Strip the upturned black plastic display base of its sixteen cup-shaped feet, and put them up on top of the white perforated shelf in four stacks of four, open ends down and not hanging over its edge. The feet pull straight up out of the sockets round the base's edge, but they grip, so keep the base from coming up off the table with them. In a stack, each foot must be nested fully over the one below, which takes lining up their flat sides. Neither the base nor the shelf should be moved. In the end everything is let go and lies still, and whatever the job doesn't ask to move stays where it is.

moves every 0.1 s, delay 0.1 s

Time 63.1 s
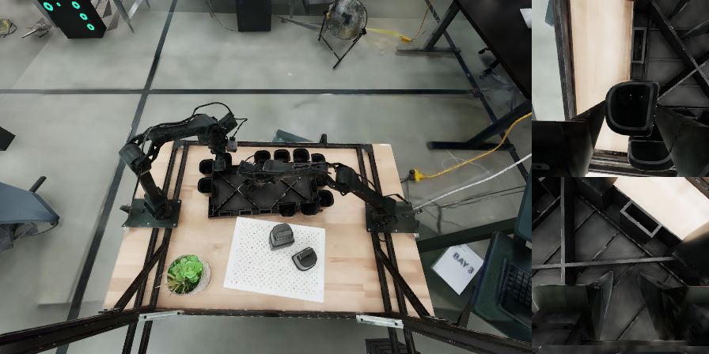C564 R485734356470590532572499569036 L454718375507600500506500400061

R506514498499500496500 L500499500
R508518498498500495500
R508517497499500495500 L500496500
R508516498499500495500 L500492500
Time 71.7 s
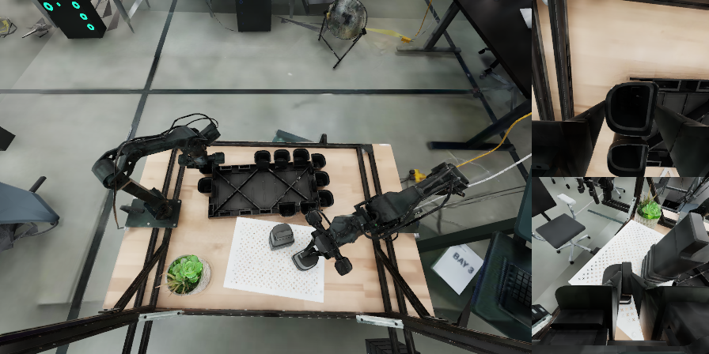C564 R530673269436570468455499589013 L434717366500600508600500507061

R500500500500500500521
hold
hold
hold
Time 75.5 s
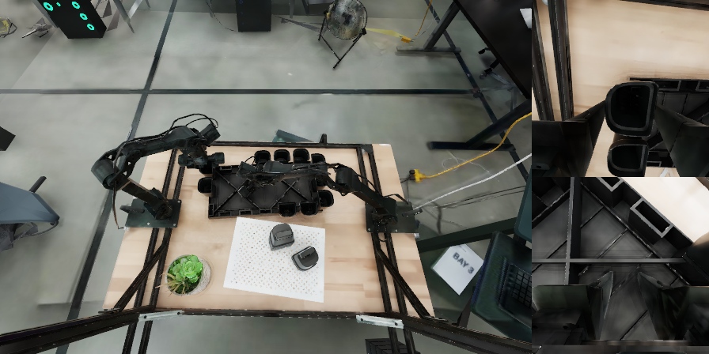C564 R484735355468590530568499574036 L434717366500600508600499507061

R508517498499500495500 L501493501
R507516498499500496500 L500487500
R507515498499500496500 L501482500
R506513499499500497500 L500475501
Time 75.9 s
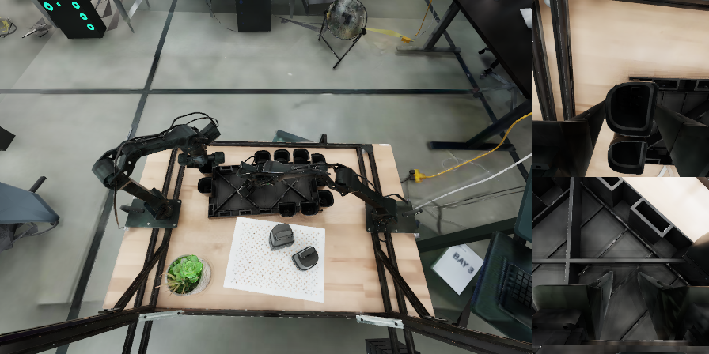C564 R484735355468590530568499574036 L434715366499600507600500507062

R504510498 L500470501
R500497500500500500500 L500469500
R494484502501500503500 L500469499
R498476502 L507470497500501494490
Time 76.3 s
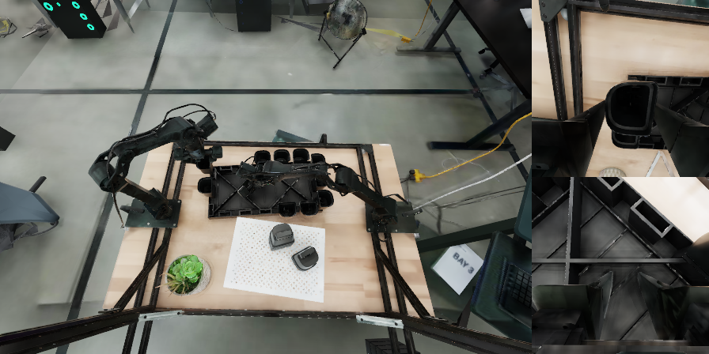C564 R484734354469590530568499574036 L434703366500600507600500507062

R500468500 L514470494499502489490
R504461496506494503500 L523473489498503483490
R508460492512488504500 L528474485498504480490
R511458487519481506500 L533476480496506477490
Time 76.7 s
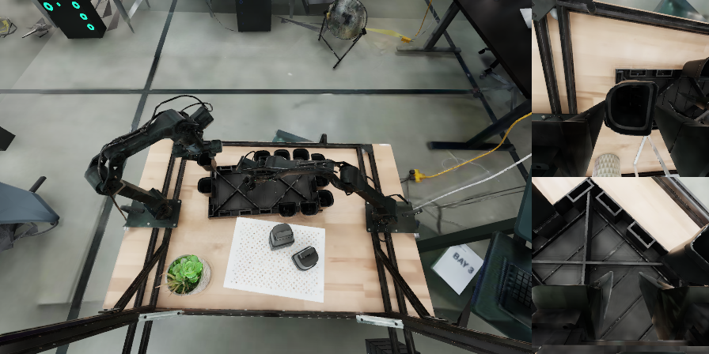C564 R485722354465588533564497577036 L440694363516599504599484505062

R514457485523478507500 L537476478496506475490
R518458482526475508500 L539476476495507473490
R521456480528474509500 L540477474494507472490
R524457478530473511500 L541478474494508472490
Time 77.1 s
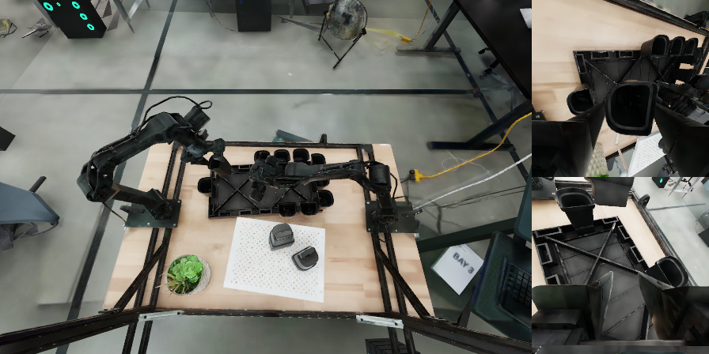C564 R491702346442568544534471590036 L457684352553585492585447499062

R525458477531472512500 L541478473494509472490
R526458475532472513500 L540479473493509473490
R527459474533472514500 L540479472493510473490
R528462474533472514500 L538479473493511474490
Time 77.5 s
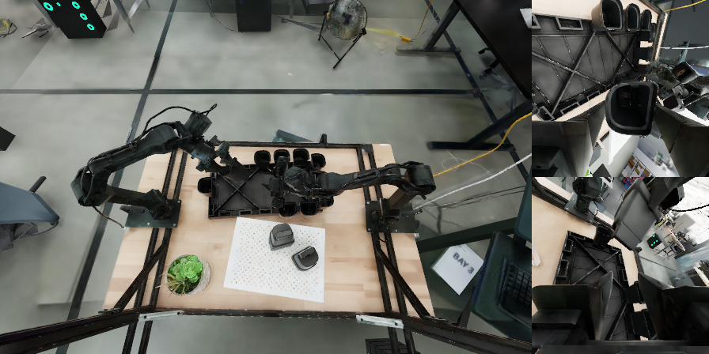C564 R500684336416537539507436577036 L473677341578558477559420498062

R528463472533473515500 L536479474493511474490
R527466473532474515500 L534479476493511476490
R526468473532475516500 L532481478493511478490
R523473476530477515500 L527482480495511480490
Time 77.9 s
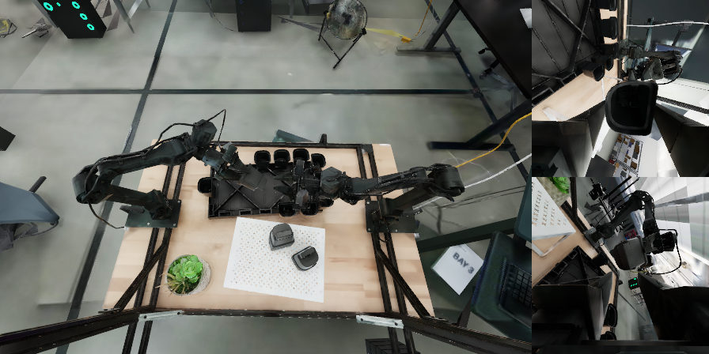C564 R509671326402511517498411546036 L486670332587530461533406501062

R521475477529479515500 L524484482495510482490
R517482481524483512500 L519487485496508486490
R514486484520486510500 L515490488497506488490
R507494492511493505500 L508494494498503493490
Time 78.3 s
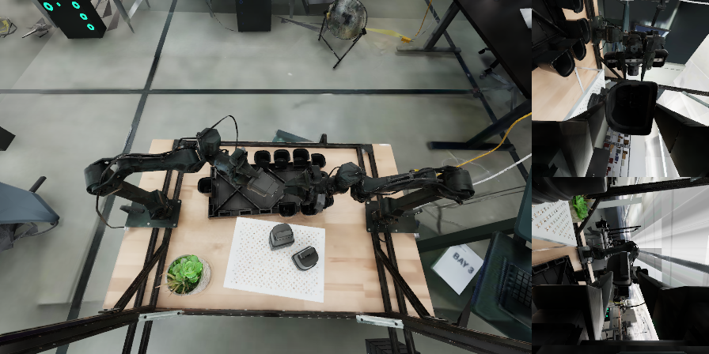C564 R516662317401492489507401512036 L495665325586507449512401506062

R503497498504498502500 L503497498
L500497500
hold
hold
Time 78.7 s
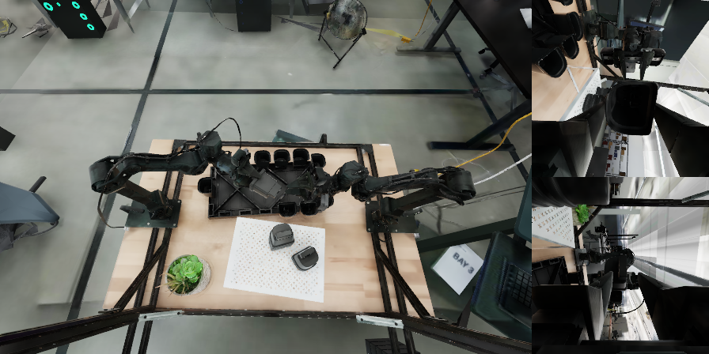C564 R517661315402490484509401505036 L496664324585503448508401507062

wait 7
R493499499
R487499496500499500500
R480498494499498500500
R477498494
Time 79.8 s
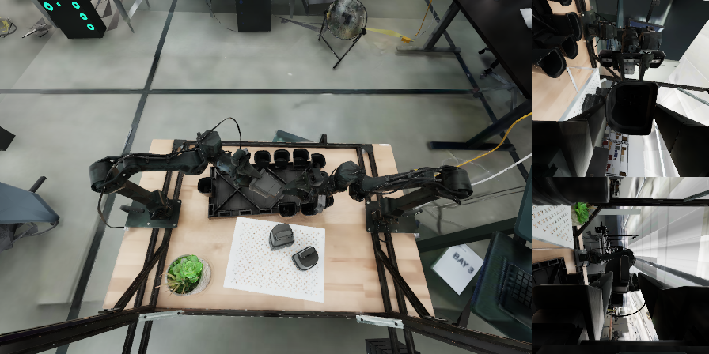C564 R513661315402490483509401506036 L496664324585503448508401507062

R481497495
R487498497500499500500
R493499499500499500464
R497500500500500500464
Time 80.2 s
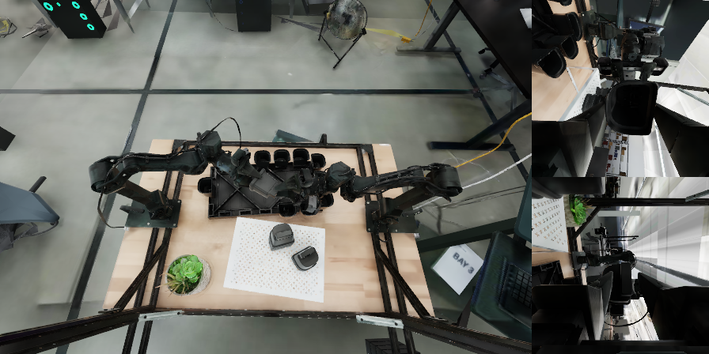C564 R507660313402490482509401506030 L496664324585503448508401507062

R499500500500500500477
R500499500500500500490
R500500500500500500490 L500500499500500500519
R499500500500500500490 L500500500500500500519
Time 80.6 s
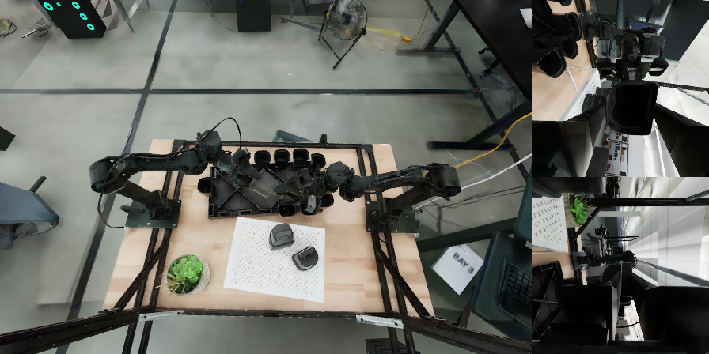C564 R506660313402490481509401506011 L496664324585503448508401507063

R500500500 L498501502500500501515
R501500499 L495500503
R504500497 L490500507
R506500496 L485500509
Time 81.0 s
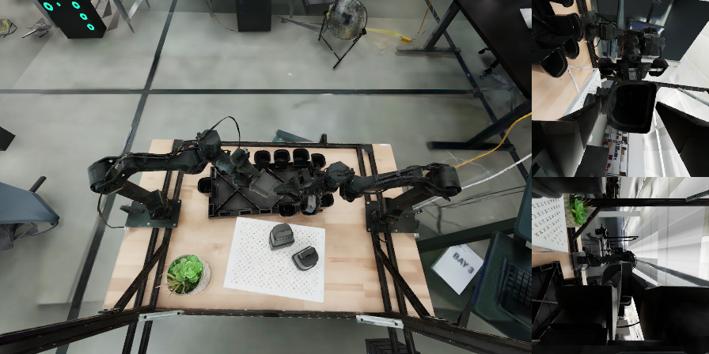C564 R507660313402490481509401506011 L495664325585504448508401507079

R511491491494500494490 L478510510501496507500
R515480487487501489490 L474519511503492514500
R519471480480502484490 L469530511504489522500
R522467477476502481490 L465535511505487525500
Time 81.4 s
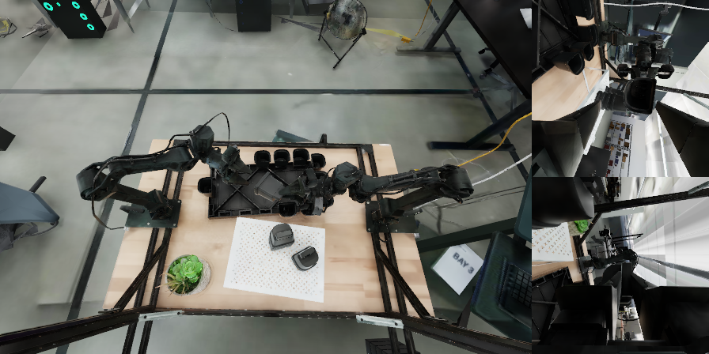C564 R511655308401498483499402518011 L486668329587516454521402505079

R526466472473503477490 L460539511507487530500
R528468470472503475490 L457542512507487534500
R528474465472503473490 L452543512508488537500
R527479463471504472490 L450543513508488539500
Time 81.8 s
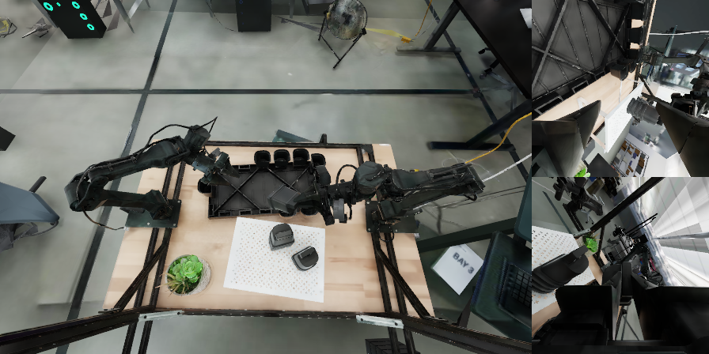C564 R521641296404521484473420554011 L469684334578556472559419501079

R524493459472504469490 L450540513509490539500
R520505458473504468490 L451538513508491539500
R513518460476505469490 L454535511507493538500
R509526463480506470490 L456532511506493536500
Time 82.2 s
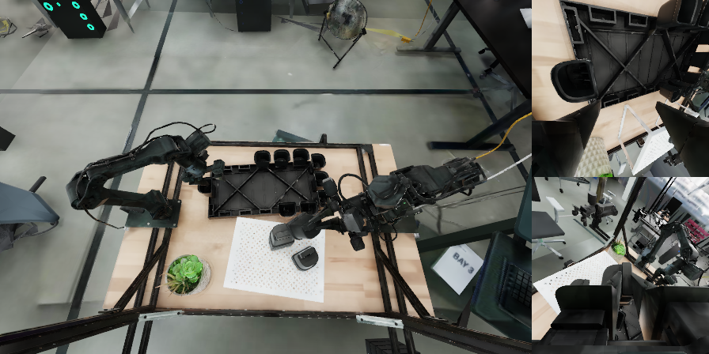C564 R529640280417550476454462581011 L450699340540591490592460502079

R504528470485506474490 L464525509505495530500
R501527475488505478490 L470520508505496525500
R500515487493503488490 L484511504503498514500
R500505495497501496490 L495504501501499505500
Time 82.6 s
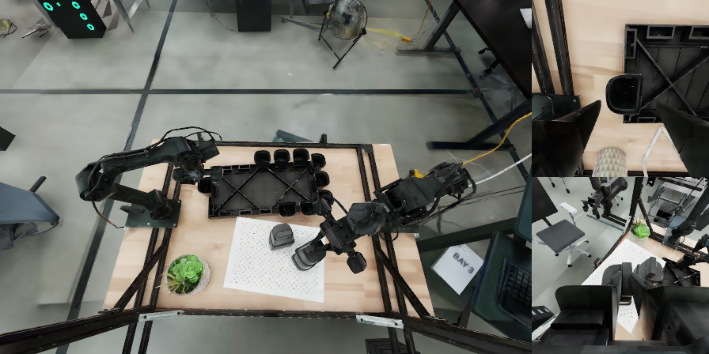C564 R530651268435570469456498590011 L435709344500600501600500507079

hold
hold
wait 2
R500503500 L500505500
R501505500 L501509500
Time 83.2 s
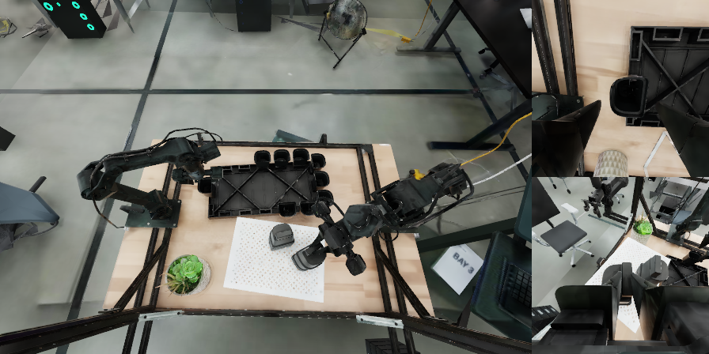C564 R530651268435569469455498589011 L436709343500600501600500507079

R500513500 L500516500
R500518500 L500520500
R499524500 L500517500
R500527500 L500513499
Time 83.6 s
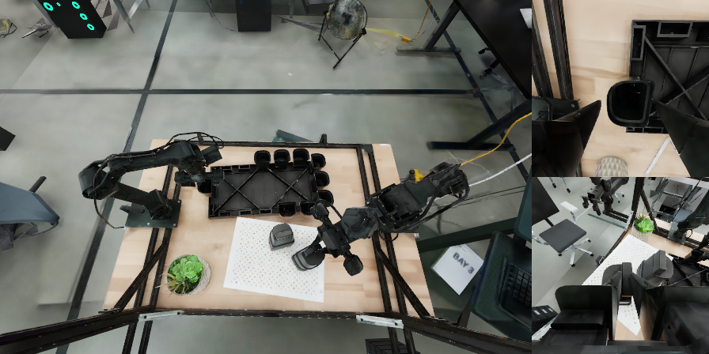C564 R530656268435569469455498589011 L436715344500600501600500507079

R499526500 L500507499499500500467
R499524500 L500504500499500500467
R499516500 L500501500500500499478
R500511500 L500501500500500500486
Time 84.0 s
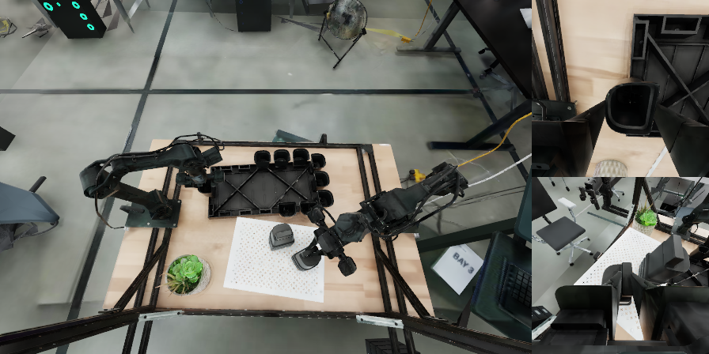C564 R530666268435569469455498589011 L436718343500600500600500507061

R500505501501500500526 L500501500500500500486
R500502500501500500526 L500500500500500500486
R500500500500500500521
hold
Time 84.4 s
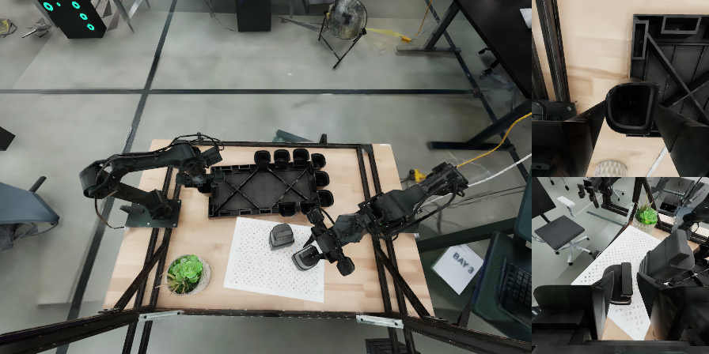C564 R530668268435569469455497589034 L436718343501600500600499507061

hold
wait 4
R503494501
R505488503
R509477505
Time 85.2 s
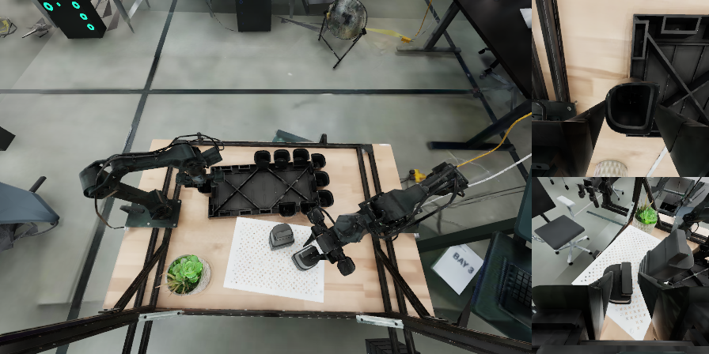C564 R531667269435570470455497589036 L436718343501600500600499507061

R511470505
R505479516500501498500
R498492526501502495500
R489508538502503493500
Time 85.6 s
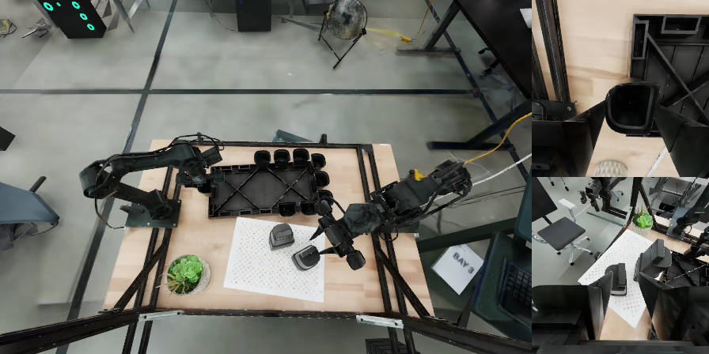C564 R533658273436571470456498590036 L436718343501600500600499507061

R485516543502503492500
R479526548502504491500
R476533550503505490500
R471538551503506490500
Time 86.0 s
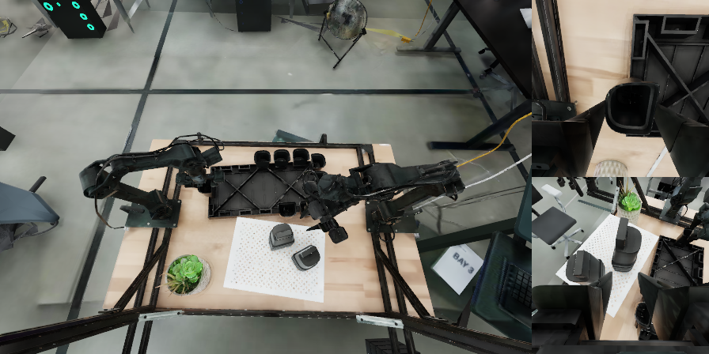C564 R527666291444579475461501592036 L436718343501600500600499507061

R468540550503506490500
R466542547502507490500
R465544545502507490500
R463546541503508491500
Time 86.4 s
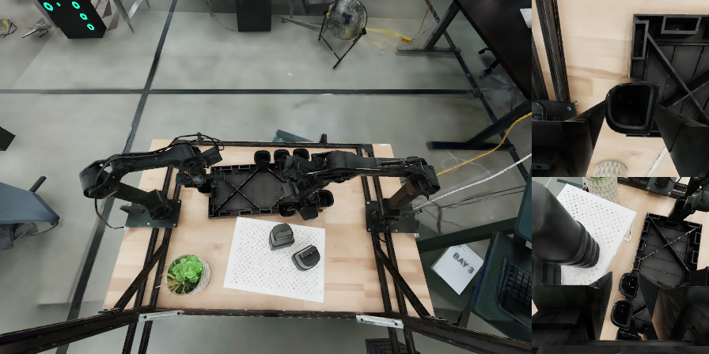C564 R516683312454587482470504595036 L436718343501600500600499507061

R461546540503509491500
R460548538504509492500
R461549536504509493500
R463550533504509494500
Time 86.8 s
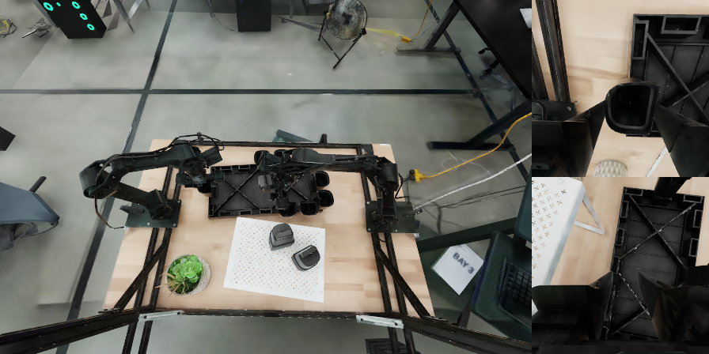C564 R500705330465593492483502599036 L436718343501600500600499507061

R465550530503508496500
R470547524503507497500
R475545521503506498500
R487537511501503499500
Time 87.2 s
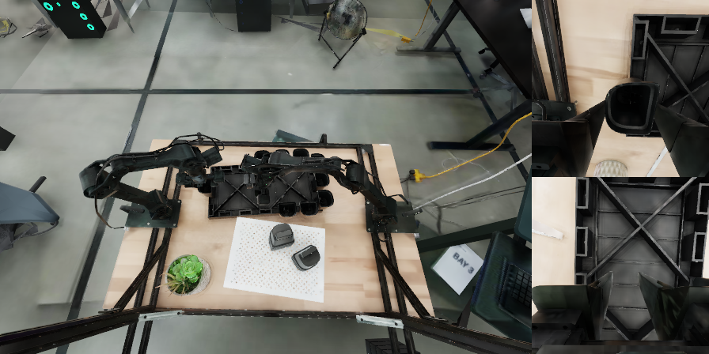C564 R489722340469595498492499600036 L436718343501600500600499507061

R495530504
R500521500
R499514500
R501510500
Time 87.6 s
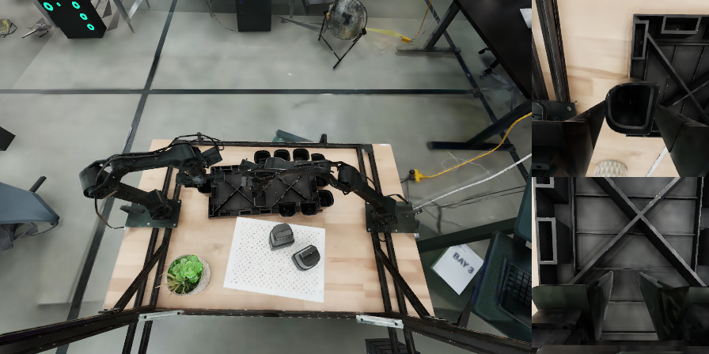C564 R488733342470595500494499600036 L436718343501600500600499507061

R503509499500500499500
R506512499500500496500
R509518498499500494500 L500500500
R508517498499500495500 L501497500
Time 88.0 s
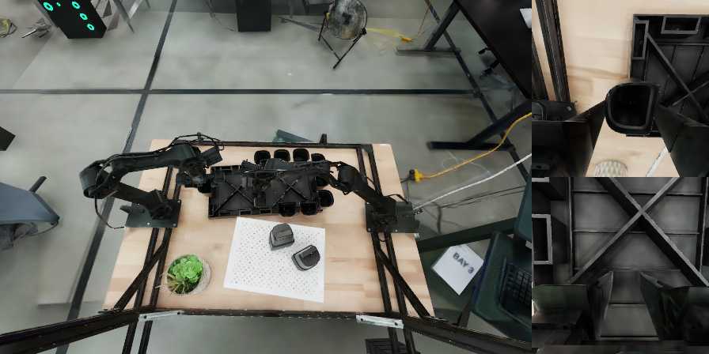C564 R488735342470595500494498600036 L436718343501600500600499507061

R508516498499500496500 L501493501
R507514498499500496500 L501487501
R507513499499500496500 L501482501
R505511499500500497500 L500475500
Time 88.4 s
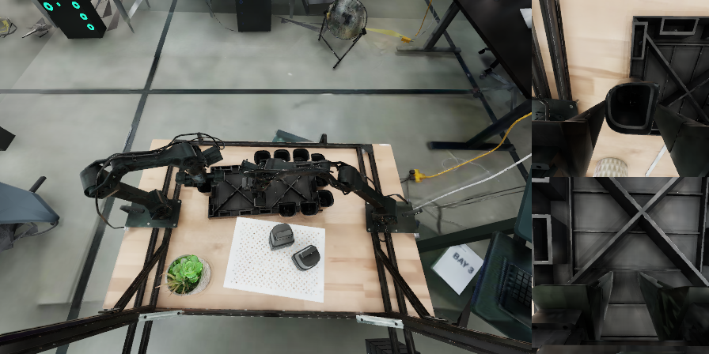C564 R488735342469595499494499600036 L436715343500600500600500507062

R504510499 L500471500
R500498499500500500500 L499470500
R494485500501500503500 L499470499
R497477500 L508470497499501493490
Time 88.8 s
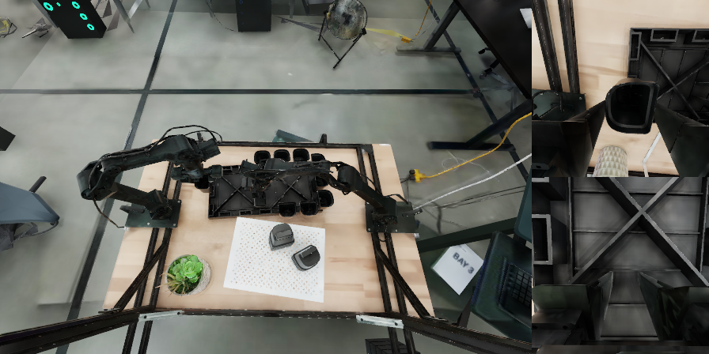C564 R488735342470595499494499600036 L436704343500600500600500507062

R498467500 L516471493498503488490
R503458498505495506500 L526472490497505481490
R508457493509489510500 L531473488497506478490
R512455489515483516500 L536473486496507474490
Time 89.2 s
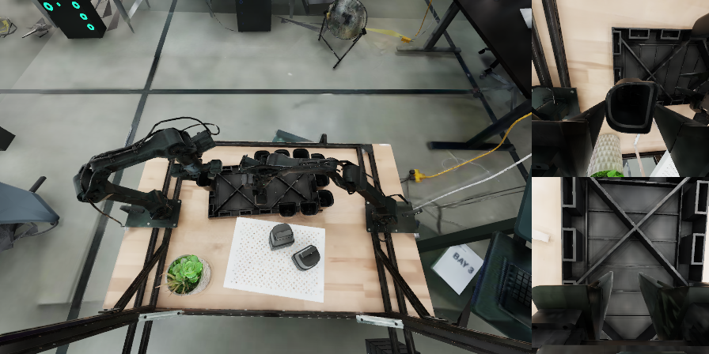C564 R488722341466594502490494599036 L443693340518598496598482503062

R515453486519480519500 L540473484495508472490
R518451483522478523500 L542473483495508471490
R521450482523477525500 L543474483495509470490
R524451479524477527500 L544474483494510470490
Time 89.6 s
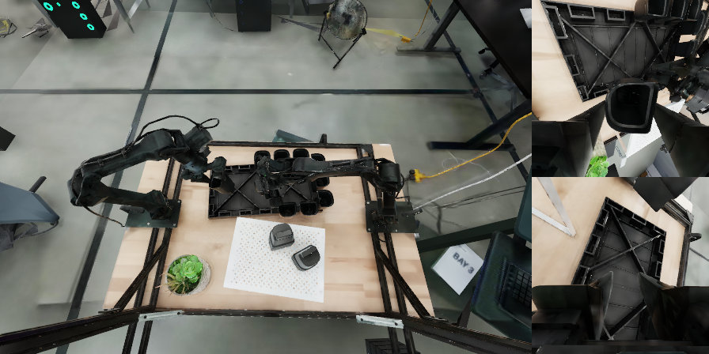C564 R494702335440579513468462587036 L459684334553584485584446496062

R526450478525477528500 L545474483494510470490
R527452478525477529500 L543474483494510471490
R528453477525477529500 L541475483494511471490
R528457476525478529500 L539476484495512472490
